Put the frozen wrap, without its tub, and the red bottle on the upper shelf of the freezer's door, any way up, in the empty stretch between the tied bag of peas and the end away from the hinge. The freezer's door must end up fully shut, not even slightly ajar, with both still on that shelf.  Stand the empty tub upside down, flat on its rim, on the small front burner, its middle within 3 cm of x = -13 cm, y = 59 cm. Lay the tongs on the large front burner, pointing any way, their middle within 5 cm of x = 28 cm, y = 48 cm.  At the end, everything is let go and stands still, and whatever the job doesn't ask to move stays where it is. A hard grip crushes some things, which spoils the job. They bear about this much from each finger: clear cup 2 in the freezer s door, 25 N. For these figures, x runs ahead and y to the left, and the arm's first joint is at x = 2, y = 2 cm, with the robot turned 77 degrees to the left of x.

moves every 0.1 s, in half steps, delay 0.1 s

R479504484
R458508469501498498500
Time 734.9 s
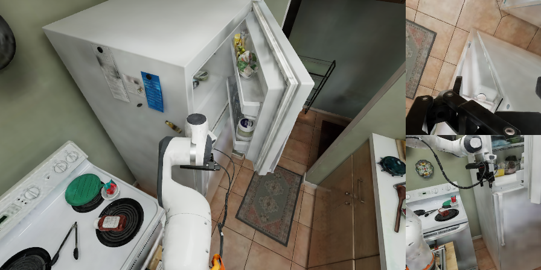C551 R492708365500600504400499508088e489639242

R418516439500492496500
R386524411501486491500
R365530396500478488500
R359534390501470487500
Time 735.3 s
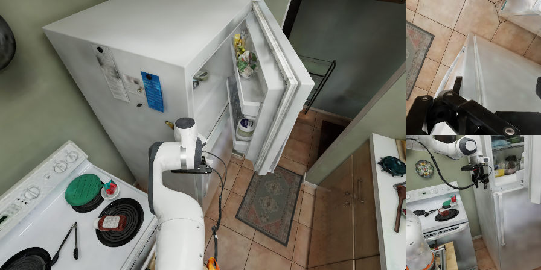C551 R480711359502600502400501502088e487639238

R362542392498462485500
R369550401496454483500
R371556412491446480500
R373560420488436478500
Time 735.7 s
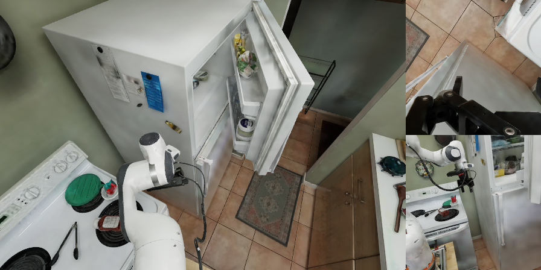C551 R457717344508600500402508481088e484640230

R373562432486430477500
R370562437483426478500
R366562446481424481500
R360558452479424484500
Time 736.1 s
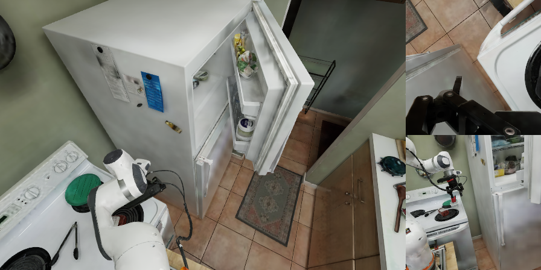C551 R435726332519598499415516449088e483640232

R354552462478424486500
R349550466477426488500
R345548468476426490500
R341548471475428491500
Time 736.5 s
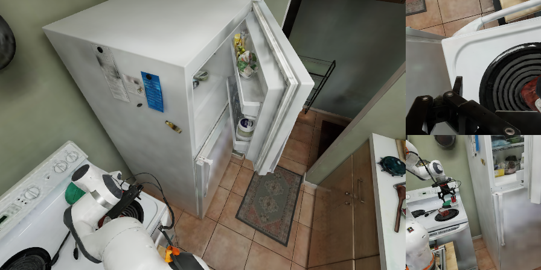C551 R414735324527596499442516420088e479640243

R338548471475428491500
R335548474474428493500
R350544479475436494500
R366538484477444495500
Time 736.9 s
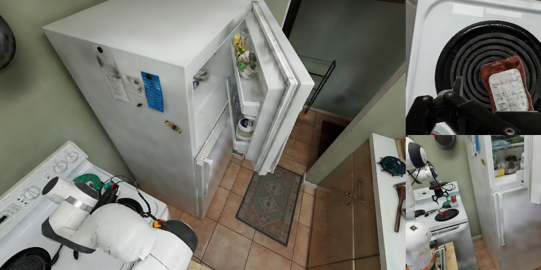C551 R391743317530595501475509404088e472645261

R398528493483460497500
R425518500486470496500
R456504506492482497500
R477494509495488497500
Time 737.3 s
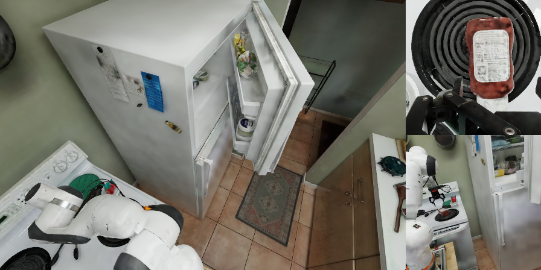C551 R376748314531595500495501400088e463653274

R492490509498494496500
R499488509
R500488507
R501490506
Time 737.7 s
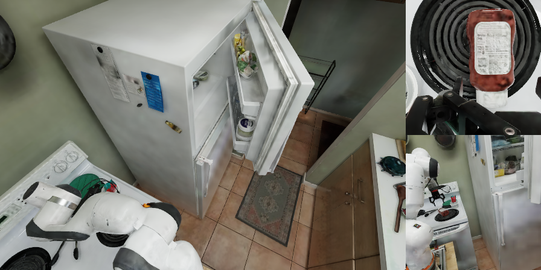C551 R374749315531595499497500400088e462655276

R500492504
R499496502
hold
hold
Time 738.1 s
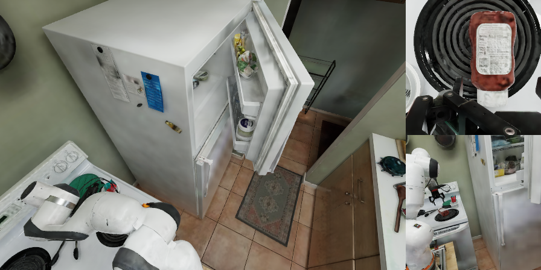C551 R374747315533595499498500400088e461655276

hold
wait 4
R500514500
R501528498500498500500
R502554497
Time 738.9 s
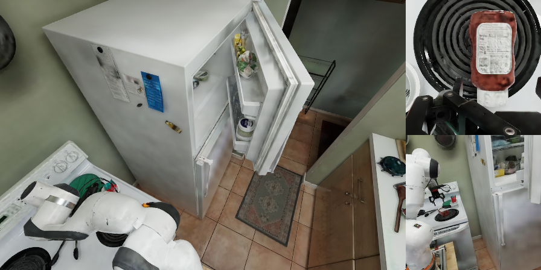C551 R373748315533594499499500400088e461656277

R503576495
R505590496
R507596497
R507586497
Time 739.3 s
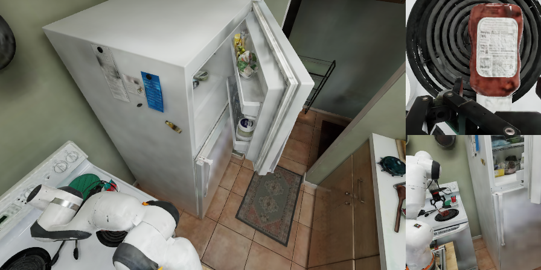C551 R374757315534594498501498400088e460658279

R507574497
R505554496505502503500
R504540498505504503500
R502526497505504503460
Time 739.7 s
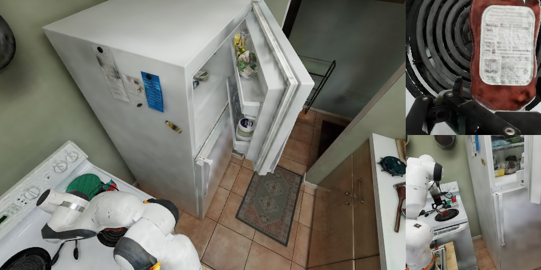C551 R375767315534594498502497400088e459660282

R501518498505504503460
R499512497505504503460
R499510497507504504460
R501512498505504503460
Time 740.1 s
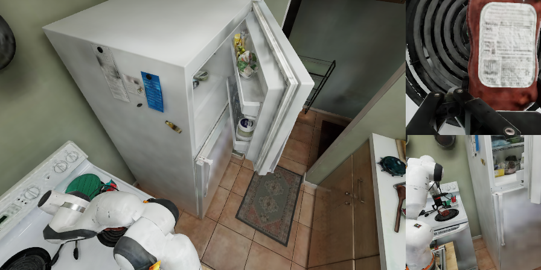C551 R375768315534594498502497400073e458661282

R501512498505504503460
R504482498505504503460
R506454499505504503490
R528406508516516501490
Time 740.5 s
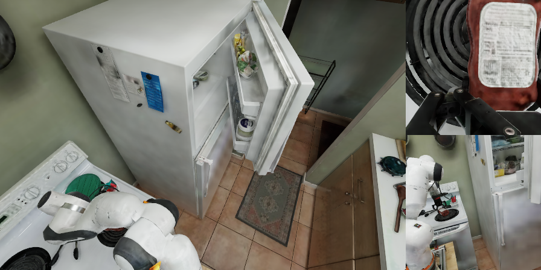C551 R375768315534594499501499400072e459660281

R550360515527528498490
R583326522544542494490
R611308523553554491490
R631308521559558492490
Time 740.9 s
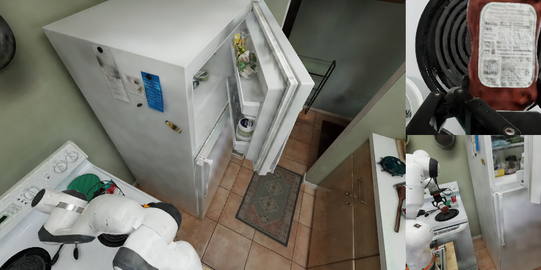C551 R378754319533594508487513402072e463654274

R639314519561558493490
R643322517560556498490
R646328516559554500490
R646332516558552501490
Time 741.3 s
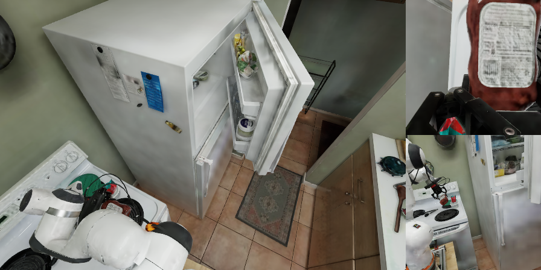C551 R393730325539588526462541417072e472644256

R646334516558548501490
R645334518558544501490
R645336518560542502490
R643336517559538504490
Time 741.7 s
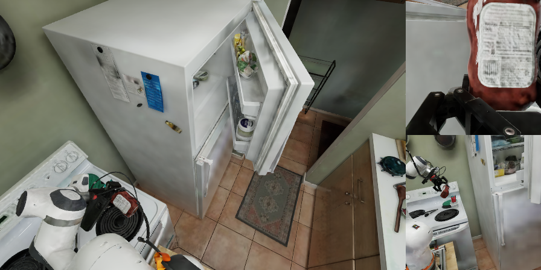C551 R410707330543581541442559444072e481640236

R641338516559536504490
R640340515558530506490
R637344515558526508490
R636346517558522508490
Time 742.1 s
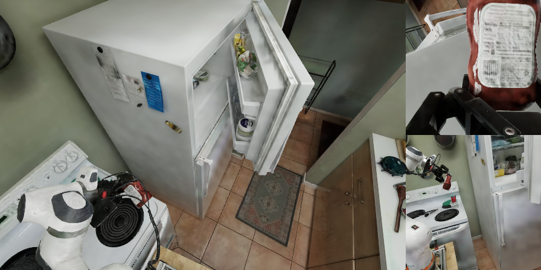C551 R429685334548569554431568474072e487641219

R636346517558520508490
R634348516558518508490
R632348515557516510490
R631350514557512510490
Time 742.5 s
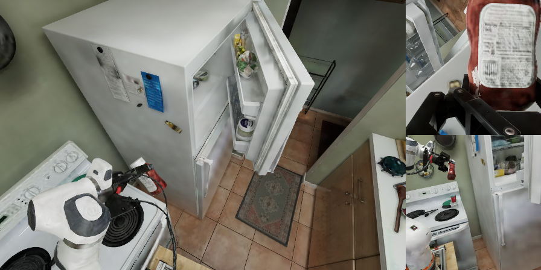C551 R447663338549556567424565501072e493646204

R631350514557510510490
R630352516556508509490
R629352517557508507490
R628354522555506506490
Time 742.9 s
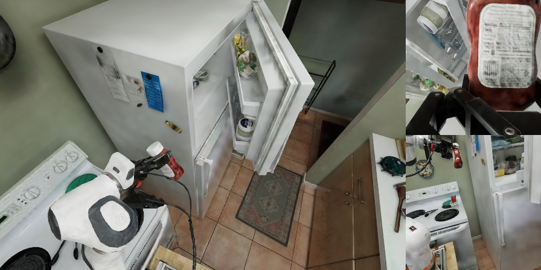C551 R466642342547540579419554521072e496652194

R627356528553508505490
R626360537553508503490
R622360546551510501490
R621364560550510499490
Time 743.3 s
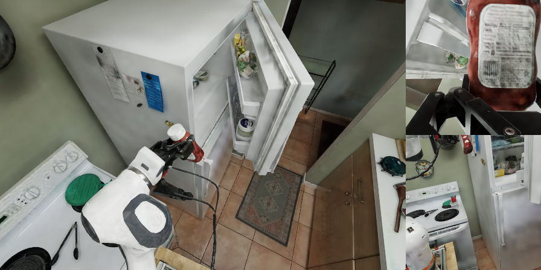C551 R486623347547520586416541536072e495655189

R619366573549512498490
R617368592546514494490
R617372611544516490490
R611382636538518484490
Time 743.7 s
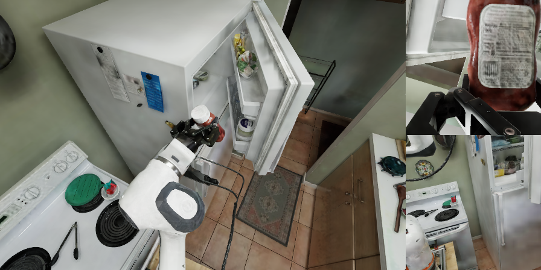C551 R504608356550499587417529548072e488652194

R606392654533520481490
R595408671528520478490
R584418685524522473490
R563434677517520473490
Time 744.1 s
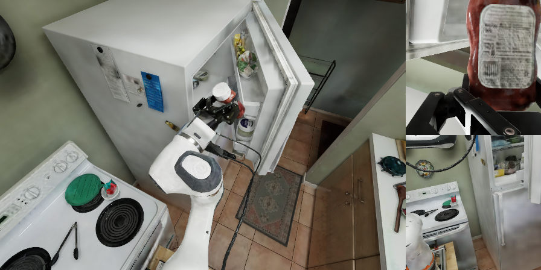C551 R520600374557483581424528559072e483644213

R550446664514520474490
R536448627513516480490
R524446593512514481490
R518446554510512488490
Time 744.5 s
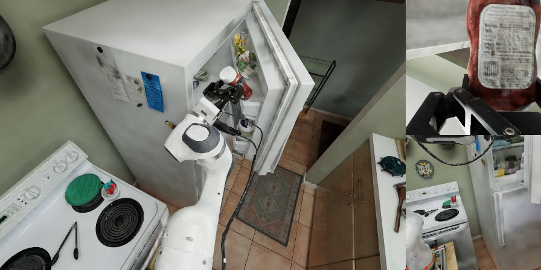C551 R527600396559474576431534564072e486639234

R515448526510510492490
R512448507509508494490
R509450501509508494490
R508452498509508494490
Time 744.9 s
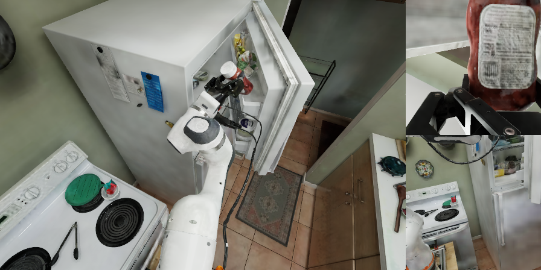C551 R528599401560473576433534565072e488639241

R507456500509508494490
R506464502506506494490
R505478503505504496490
R504490505
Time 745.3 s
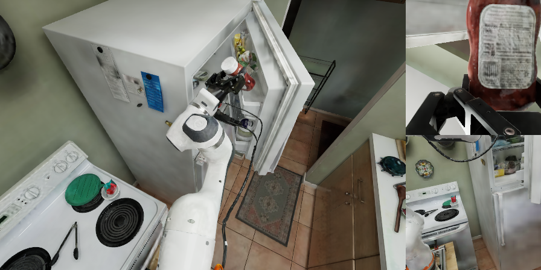C551 R529594400561469573435534568072e488639242

R502498504
hold
hold
R498502496
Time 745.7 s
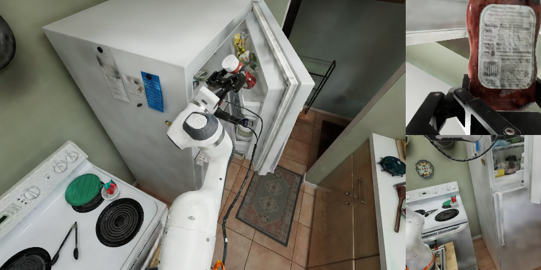C551 R529593401561468572436534569072e488639243

R498502496
R499502494
R499502494
R499502494
R499502494
R499502494
R511506497502504508490
R523512501505508515490
R544530509508514521490
R558548517509516527490
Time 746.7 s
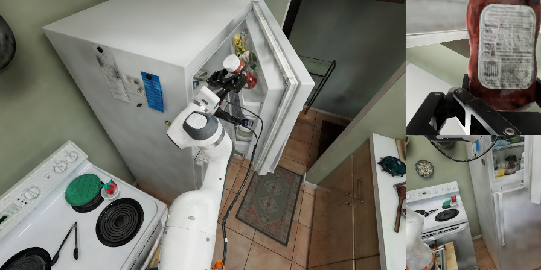C551 R531593400563468570437530571072e488639243

R563564531505512529490
R564570538499510528490
R558566543492506528490
R555556544486502529490
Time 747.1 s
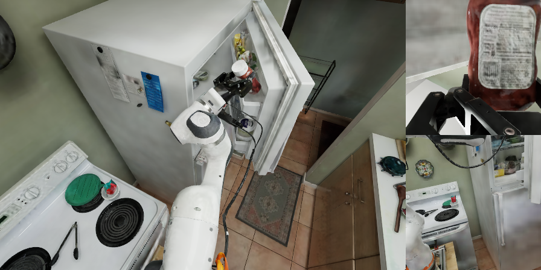C551 R539600403571474565438521576072e490639247

R547544546479498529490
R539536551473496528490
R528528553471490524490
R521524556471488524490
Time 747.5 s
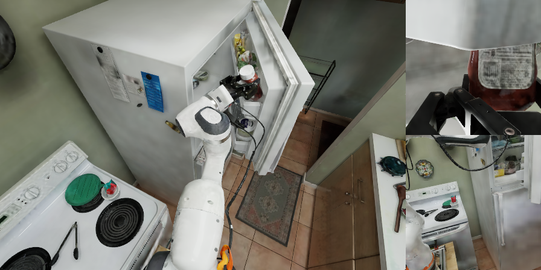C551 R546608407575490565437517576072e492640251

R516520557472486522490
R513518555473484521490
R507514552475484517490
R504512550477484514490
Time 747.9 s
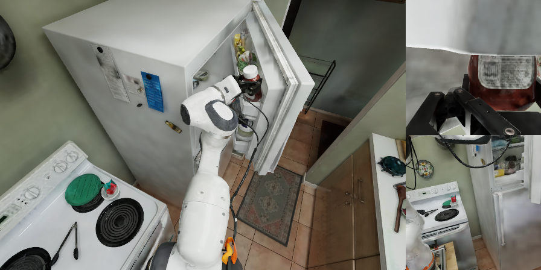C551 R549612411573508567432518571072e495641256

R501506543482486510490
R500504538486486508490
R500502531490490505490
R500502526492492505490
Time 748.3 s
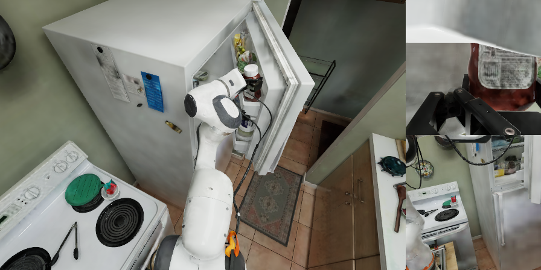C551 R550614415570518569428519567072e496642260

R501500522493492503490
R500500519494494501490
R499500516494494501490
R499500516496494500490
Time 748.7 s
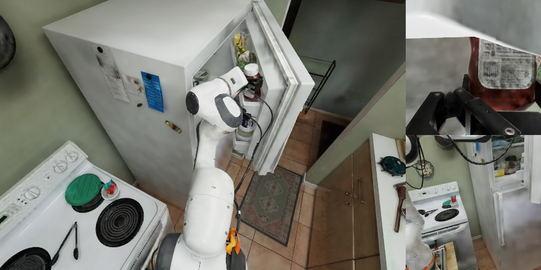C551 R550614416569520570427519566072e497642261

R498500515
R497500512
R495500508
R495500504
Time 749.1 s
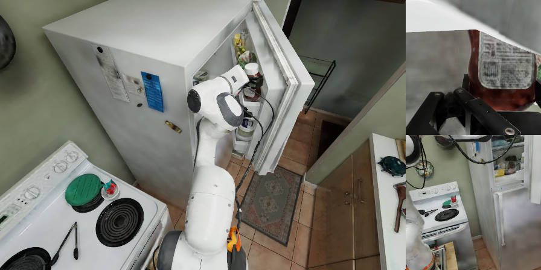C551 R550614417568521571426521564072e497642262

hold
hold
hold
hold
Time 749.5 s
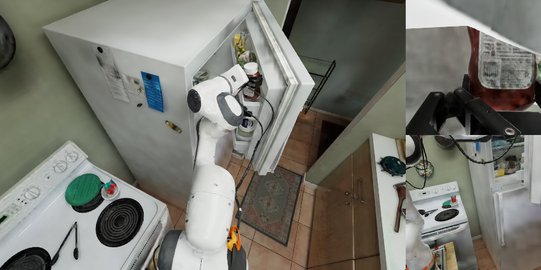C551 R550614418567521571426521564072e498643263

hold
hold
R499502497500500500516
R499502494500500500516
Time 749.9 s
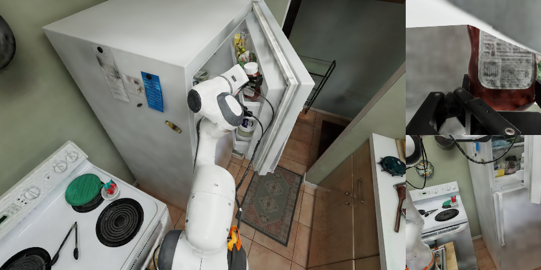C551 R550614418567521572426521564072e498643263

R499502494500502500516
R499504494499502502510
R485510479
R470514462
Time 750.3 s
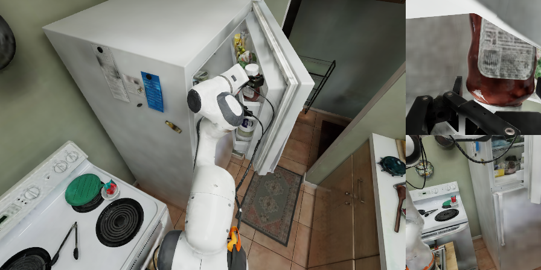C551 R549612418567520572425520563088e497642262

R441514425
R416518390496504502500
R415518347481508497500
R420524315464514494500
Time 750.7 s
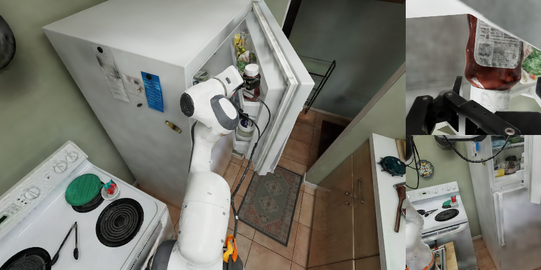C551 R542611411566520573425521562088e494641254

R424536298449518491500
R419544295439520492500
R400566317440520498500
R383582341444520503500
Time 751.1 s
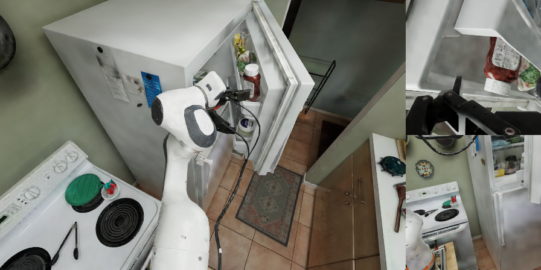C551 R531611384572531561431537562088e486639236

R366598375453518511500
R357606400460516515500
R353612429470516521500
R353614448478518524500
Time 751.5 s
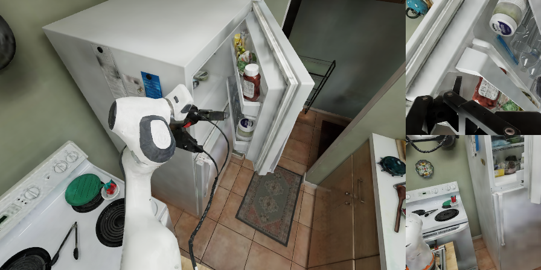C551 R510622365574548547433548557088e480640227

R350614467486518529500
R346612481491520532500
R346612497496520533500
R345610506499520535500
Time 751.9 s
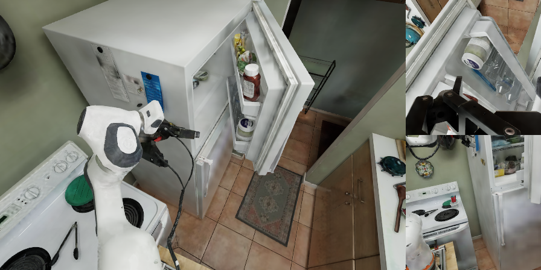C551 R486638359570560538431544558088e478641228

R345612513501520536500
R344612515503520537500
R345612513505518536500
R343612510505518536500
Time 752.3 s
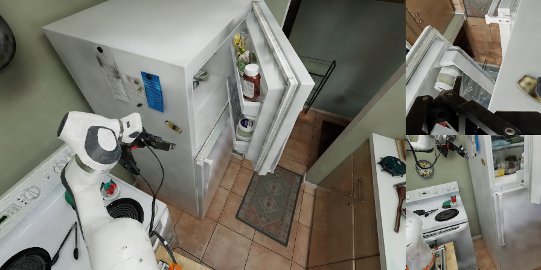C551 R463655360562570535429532563088e477640236

R344614503508516533500
R345614499509516531500
R344616496510514530500
R344618496513514527500
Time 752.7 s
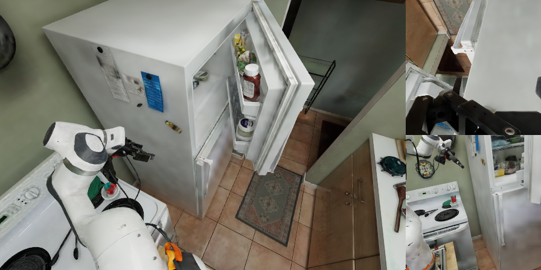C551 R439671360553577535428518567088e477640244

R348622494516512524500
R351624493519510522500
R353626490523508517500
R355628487524508515500
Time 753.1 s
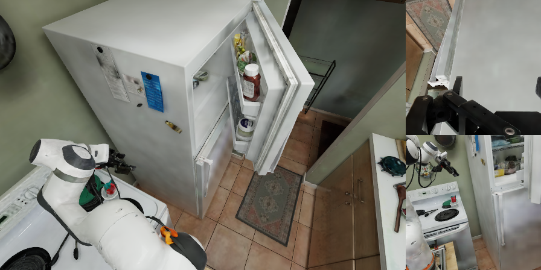C551 R416688357544581539429505571088e477642253

R356628480526506512500
R356630478528504513500
R356632473530504509500
R357632469531502508500
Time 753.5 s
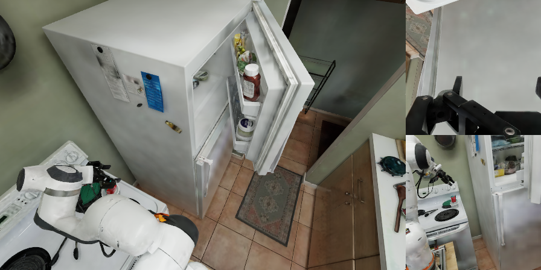C551 R395706353541577549430492571088e473646265

R374618468530502505500
R393604471528504501500
R426574479522506499500
R447548490517508499500
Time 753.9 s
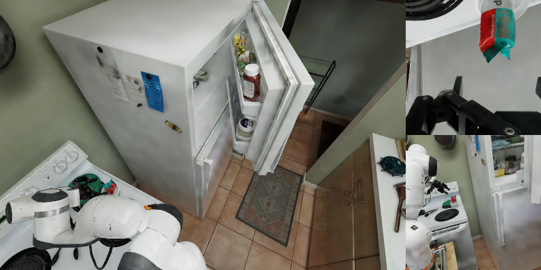C551 R376725347538570560428482567088e464653274

R470520502512508500500
R486502510508508503500
R497492512506508502500
R503490511506508502500
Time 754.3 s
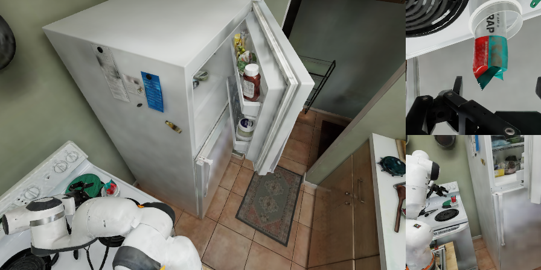C551 R371730345538568563428480566088e459657277

R502490508506506502500
R501492506506506502500
R500496504504506500500
hold
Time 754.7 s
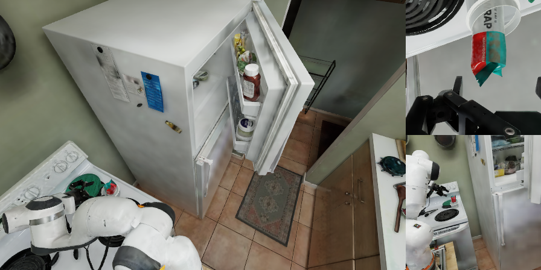C551 R371729346539567563429478567088e459658277

hold
hold
hold
hold
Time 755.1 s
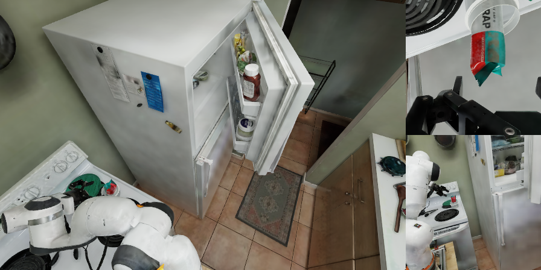C551 R371729346540566563430477568088e458658278

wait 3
R504510505
R508524510497498501500
R515546521
R520564532
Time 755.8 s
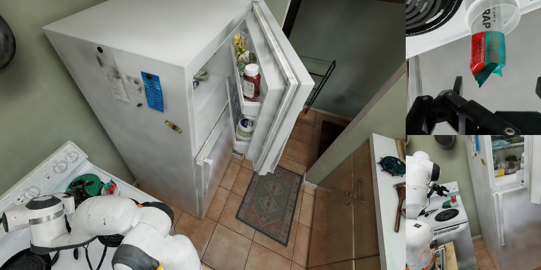C551 R371730347541566563431478569088e458659279

R523576538
R525582542
R526574538
R523564531500496504500
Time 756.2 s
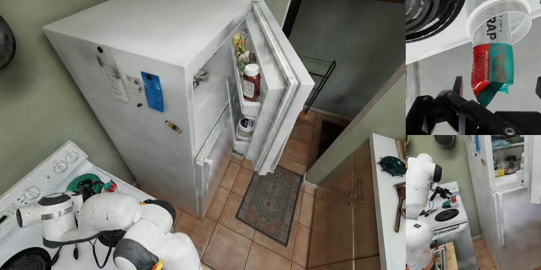C551 R374740352542567562431479569088e458661281

R518546521500496504500
R513534513500496504500
R507522507500496504460
R505516503500496504460
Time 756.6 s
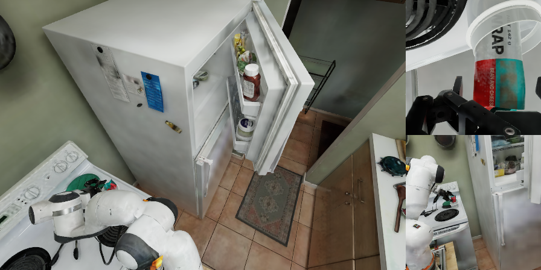C551 R377746356542567562431479569086e458662284

R503512502500496504460
R504510500500496504460
R504510500500496504460
R504510500500496504460
